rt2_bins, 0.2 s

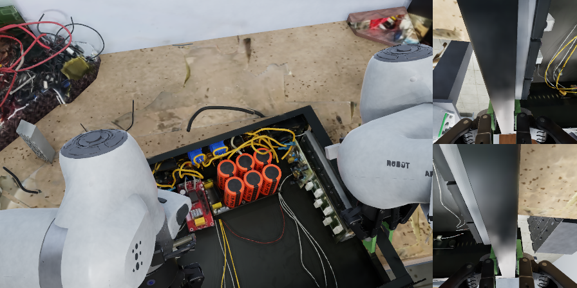R 340 -275 97, -42 -6 -90, 16 -99 0, 25. L 282 88 105, -41 -8 -91, 17 -99 1, 25. Camera 204 30 771, 48 -9 -87, -19 -98 0

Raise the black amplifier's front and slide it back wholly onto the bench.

0 128 128 128 128 128 128 255 128 128 128 128 128 128 255
